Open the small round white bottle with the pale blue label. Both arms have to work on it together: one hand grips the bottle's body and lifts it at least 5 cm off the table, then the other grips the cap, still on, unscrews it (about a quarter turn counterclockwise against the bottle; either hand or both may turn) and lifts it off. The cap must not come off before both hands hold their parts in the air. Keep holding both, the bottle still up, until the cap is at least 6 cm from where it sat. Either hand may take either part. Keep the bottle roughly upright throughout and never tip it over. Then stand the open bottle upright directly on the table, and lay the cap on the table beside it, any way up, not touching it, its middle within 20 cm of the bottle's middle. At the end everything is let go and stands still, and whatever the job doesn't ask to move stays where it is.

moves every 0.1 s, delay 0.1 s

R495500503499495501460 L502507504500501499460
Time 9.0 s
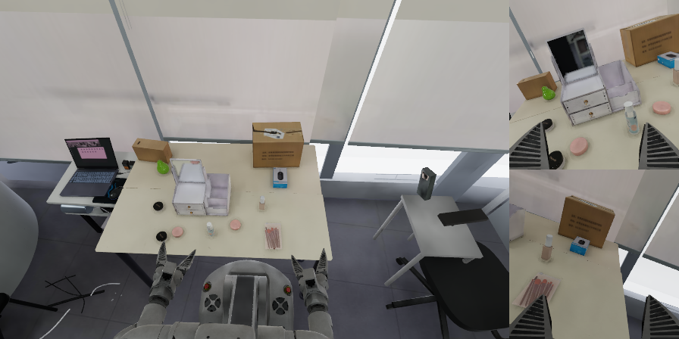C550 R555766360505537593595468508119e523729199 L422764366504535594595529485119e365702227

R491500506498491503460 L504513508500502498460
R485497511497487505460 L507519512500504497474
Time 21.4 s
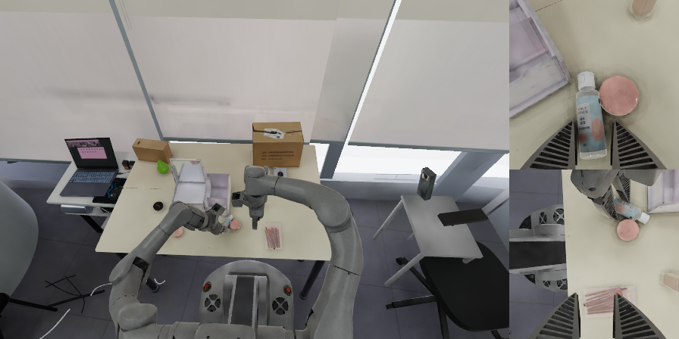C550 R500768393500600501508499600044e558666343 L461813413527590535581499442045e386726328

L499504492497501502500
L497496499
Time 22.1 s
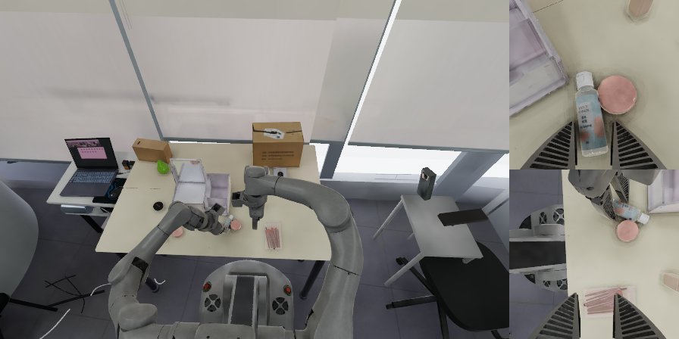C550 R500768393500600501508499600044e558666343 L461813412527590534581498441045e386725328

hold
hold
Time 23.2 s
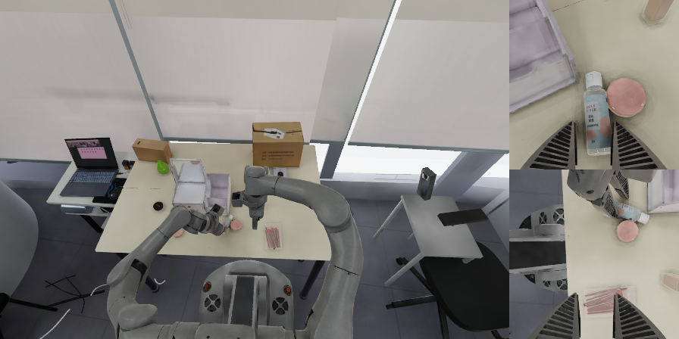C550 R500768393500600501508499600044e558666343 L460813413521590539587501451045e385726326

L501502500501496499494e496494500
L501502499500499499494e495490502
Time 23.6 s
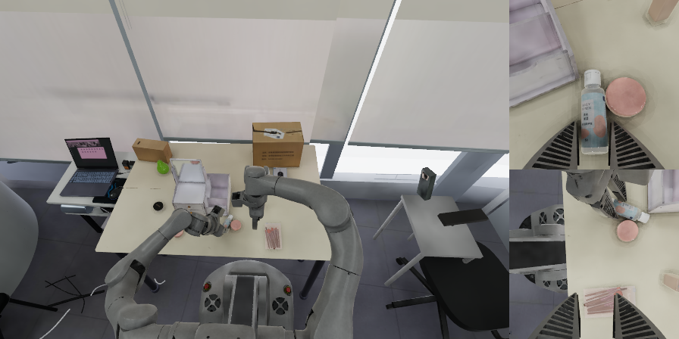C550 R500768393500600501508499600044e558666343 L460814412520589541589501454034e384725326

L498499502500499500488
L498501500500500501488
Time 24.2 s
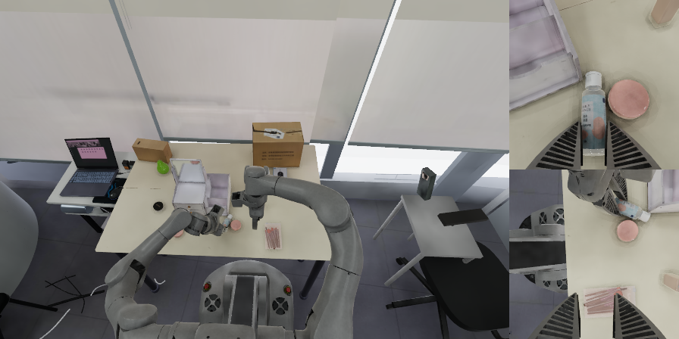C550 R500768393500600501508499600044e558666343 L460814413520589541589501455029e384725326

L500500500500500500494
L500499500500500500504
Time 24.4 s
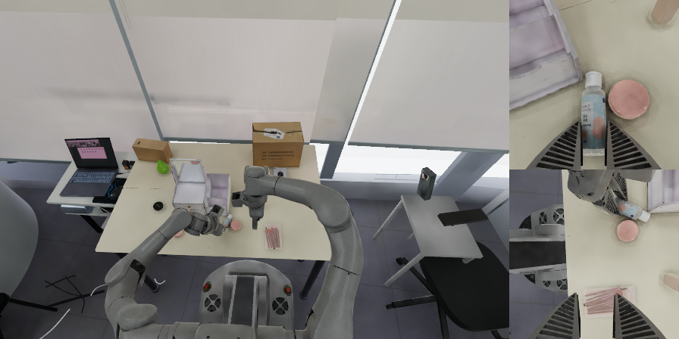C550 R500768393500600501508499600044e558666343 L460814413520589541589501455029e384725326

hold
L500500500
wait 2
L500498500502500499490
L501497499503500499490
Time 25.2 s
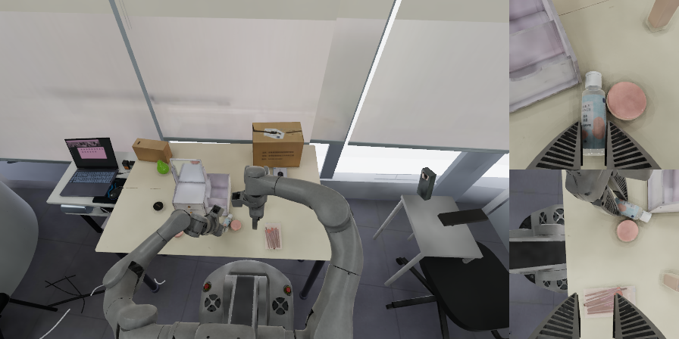C550 R500768393500600501508499600044e558666343 L461813412521588543589501454029e382725325

L496493500508499497490
L498495497508500497490
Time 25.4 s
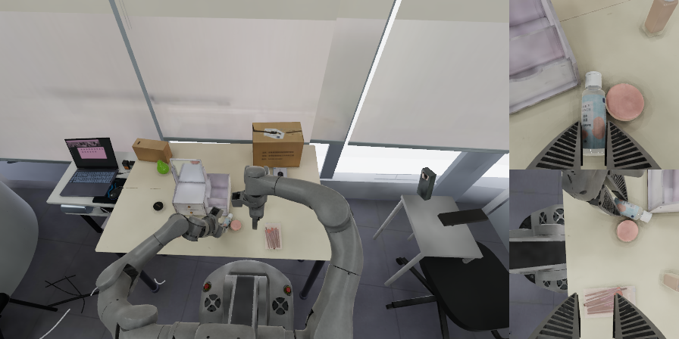C550 R500768393500600501508499600044e558666343 L460811413523585548589501455029e379723322

L500496494508500496490
L499495495509500495490
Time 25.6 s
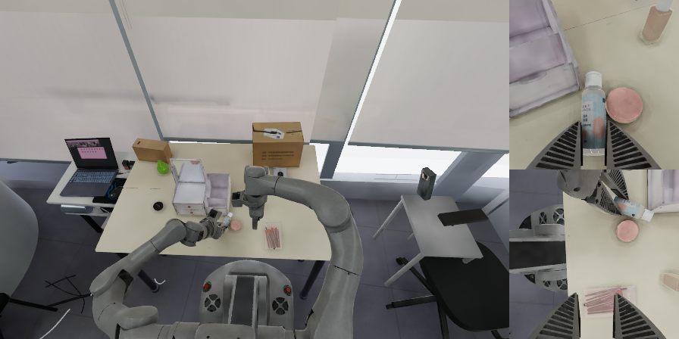C550 R500768393500600501508499600044e558666343 L461809413525581553589502455029e375723318

L499495494510500495490
L499494493510500495490
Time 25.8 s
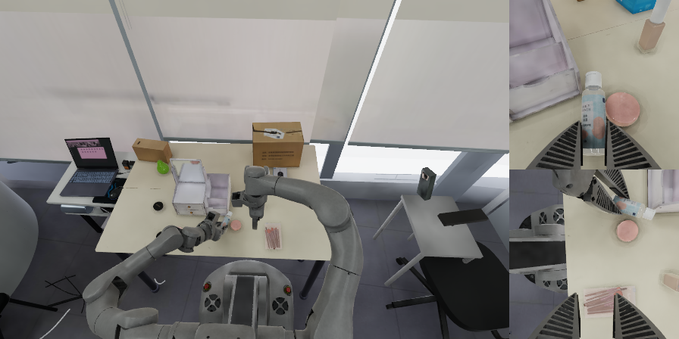C550 R500768393500600501508499600044e558666343 L460806413529574561589502455029e371723311

L500498494505500497490
L499503496
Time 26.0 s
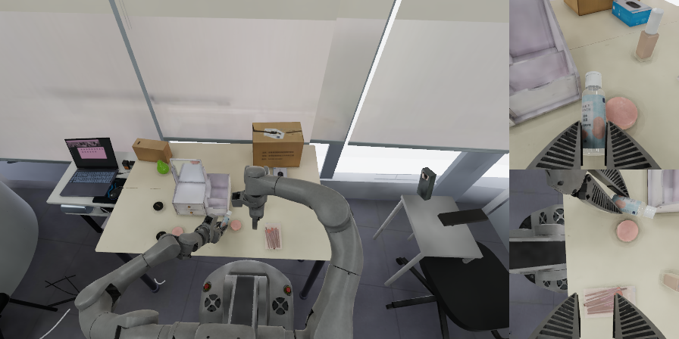C550 R500768393500600501508499600044e558666343 L461806412531571563589501455029e369723308

hold
hold
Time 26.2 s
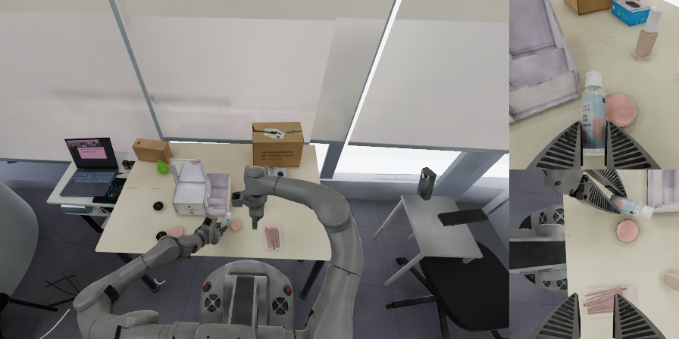C550 R500768393500600501508499600044e558666343 L460806411531571564589501455029e369723307

hold
L500495500504501498490
L501489500509501496490
L502487495513501494490
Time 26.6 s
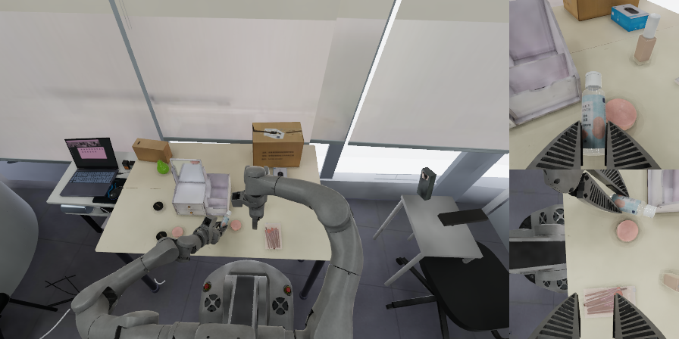C550 R500768393500600501508499600044e558666343 L461804412533567567589501454029e368722305

L504486492515501492490
L506488488515501491490
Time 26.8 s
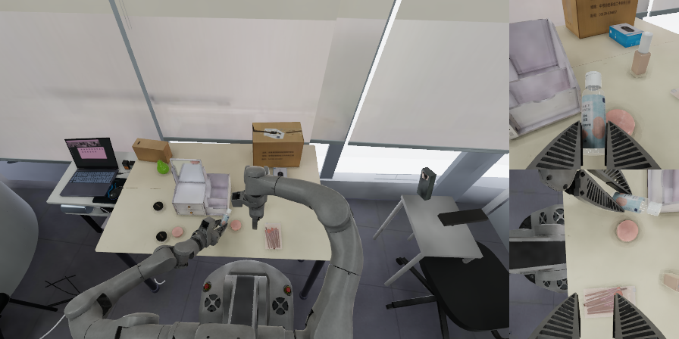C550 R500768393500600501508499600044e558666343 L462798412538554575589502454029e365722299

Re497494499 L508489486515501491490
Re496493499 L511492484515501491490
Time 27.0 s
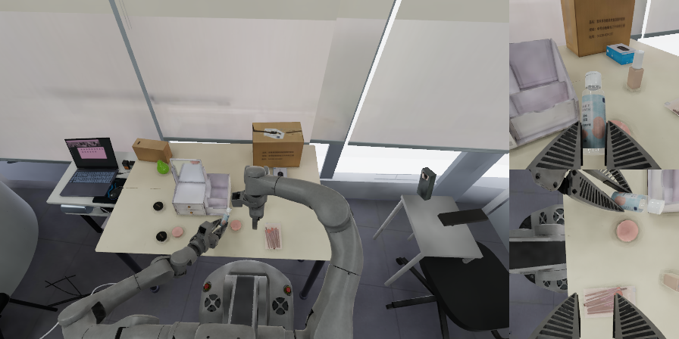C550 R501768393500600500508500600044e558665343 L463794410542542580588501453029e364723295

R497497502 L510494484515501491490e507526476
L512494484515501490490e512532477
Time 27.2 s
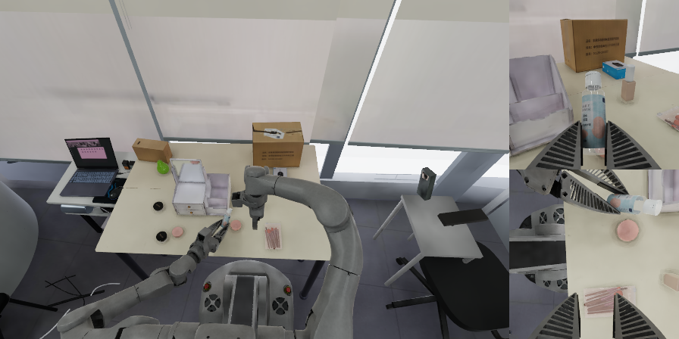C550 R501768393500600500507500600044e558665343 L465792409544532584588502453029e365726292

L513497483515500490490
L514497483515500490490
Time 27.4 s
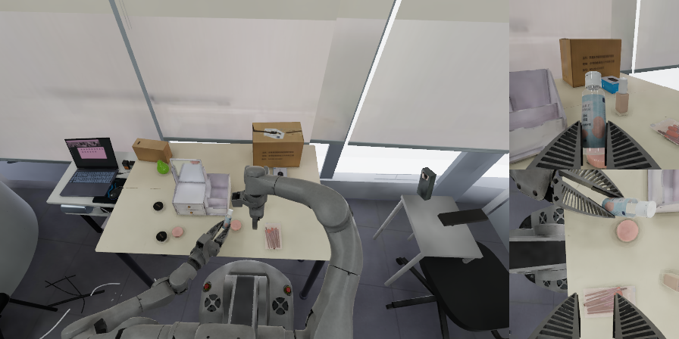C550 R500768394500600501507499600044e558665343 L467791406547519586588501452029e367732287

L513495485515501490490
R491497498 L513495485516501490490
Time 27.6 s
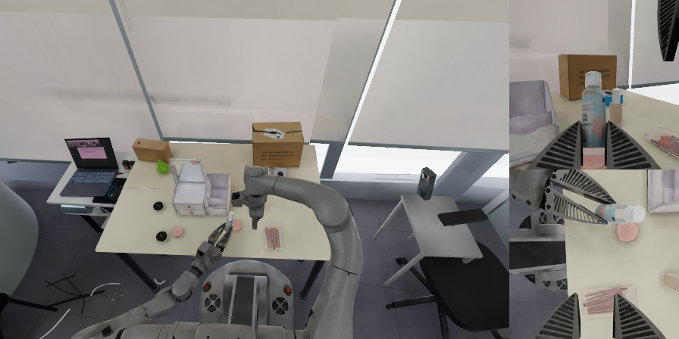C550 R500768394500600501508499600044e558664343 L470789402548506587587501451029e371740284

R483495496 L513495486516500490490
R474493494 L513496487516500490490
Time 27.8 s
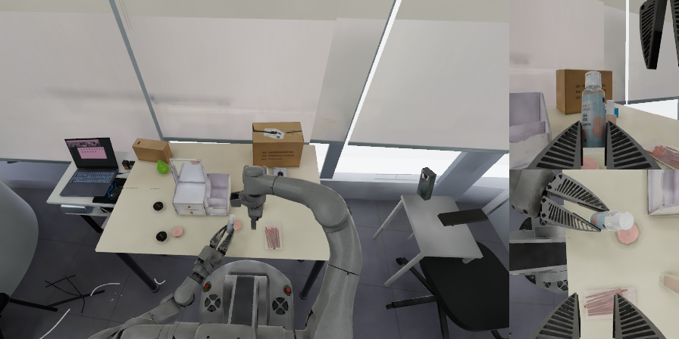C550 R498767393499600501508500600044e556664343 L472788399549493587587500451029e378748283

R471492493 L512494490516500491490
R481496494 L509495495510500494490
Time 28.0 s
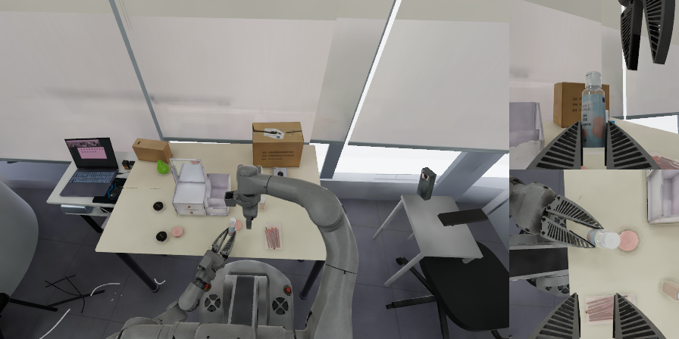C550 R492765393499600501508499600044e552664344 L474788396548480585587500451029e386754283

R484499494 L507495497508501495490
R482499494e480495499 L506496496509501496490
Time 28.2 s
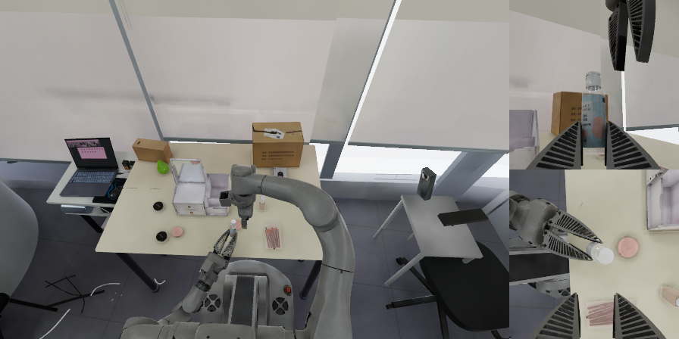C550 R488764392500600502508498600044e548663344 L475787394548471583587499450029e395759286

R482499494e480494498 L507497497508500496490
R486496500 L507496498506500496490
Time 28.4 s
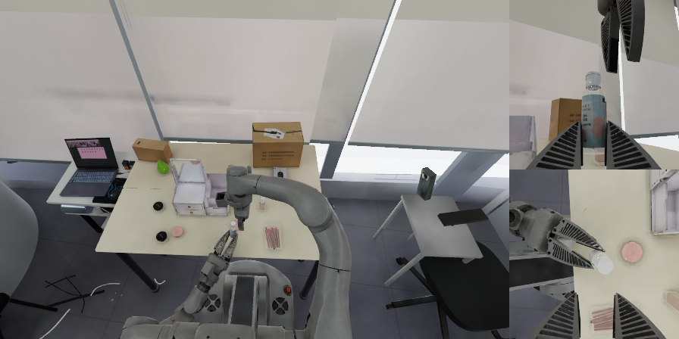C550 R485764391499600500508500600044e545663344 L476787393547466582587500450029e400761288

R489499499 L505496499505501497490
R490500497 L502497501504500498490
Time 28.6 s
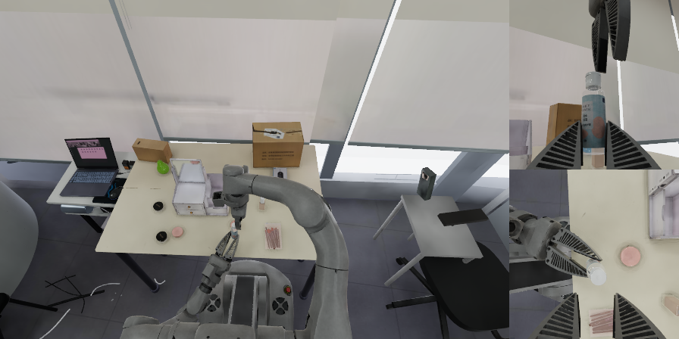C550 R483763391500600501508499600044e542662344 L477787392547462580586500450029e406763291

R492501496 L503497500504500498490e530511482
R494502496 L504501497502500497490e536513475
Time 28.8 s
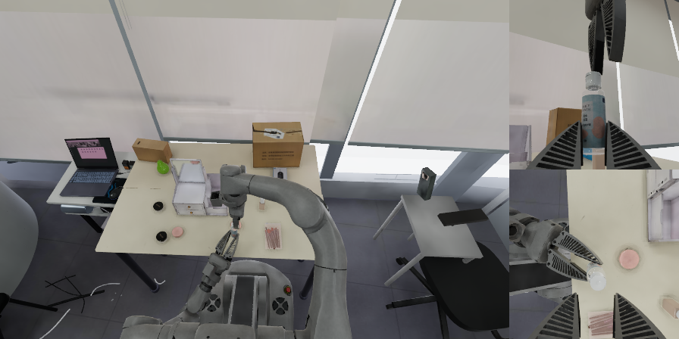C550 R481763392500600502507498600044e541662344 L477785394547459579586501450029e410764291

R494502496e490497498 L506506493501500497490e542512478
R494502496e490496498 L507507492501500497490e543508485
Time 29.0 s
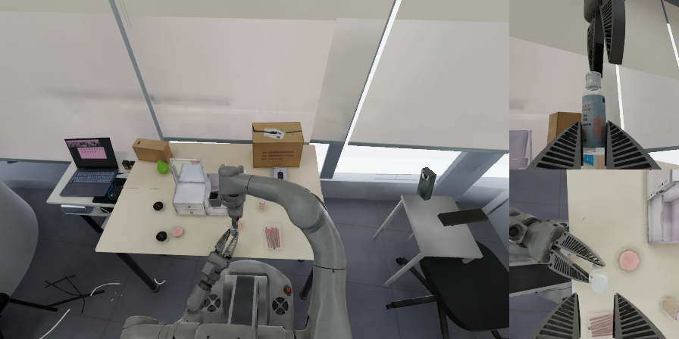C550 R480763391500600501508499600044e540662344 L476784394547457578586502450029e415766288

R494499501 L508506493501500496490e541505493
R495499500500499499500 L509503494501500496490e535502500
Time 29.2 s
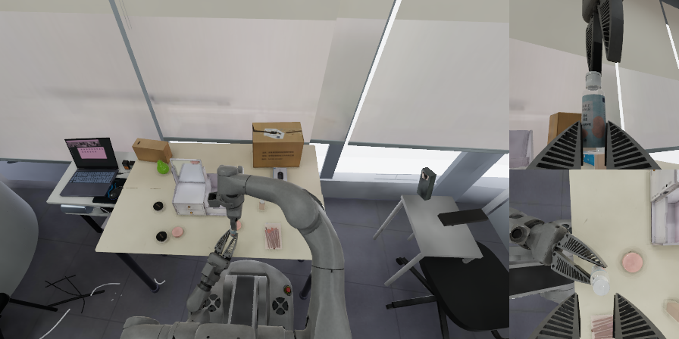C550 R478763391500600501508499600044e538661344 L476786392546457578586502450029e423767284

R497500499 L510499497501501496490e522500503
L509496501501501497490
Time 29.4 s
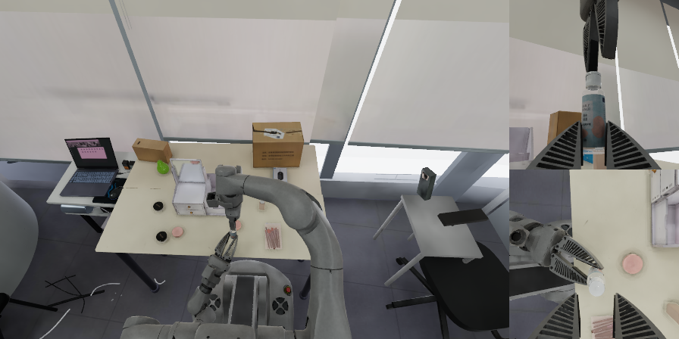C550 R477763390500600500507500600044e537661344 L477787391546456577586501450029e427768284

R501500502 L503496503
R502500502 L502498502
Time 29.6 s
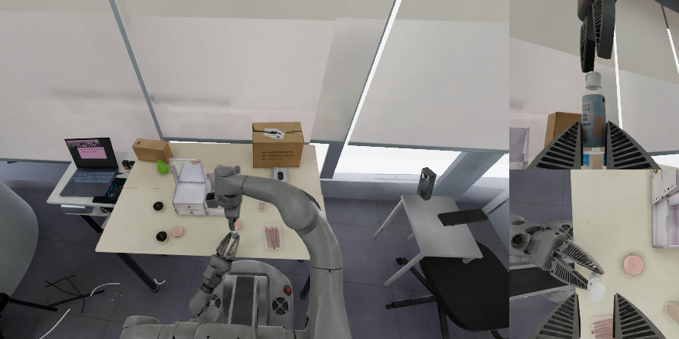C550 R477763390500600500507500600044e536661344 L478786391545455577586500449029e429767285

L502499501
L503498500e496500498
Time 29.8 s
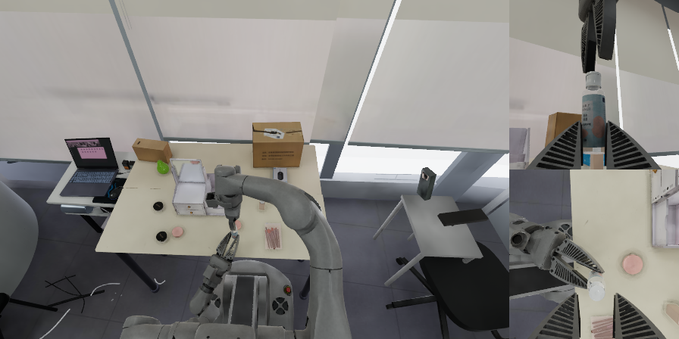C550 R477763390500600500507500600044e536661344 L478786392545455577586500449029e430767285

Le495500497
L496502500
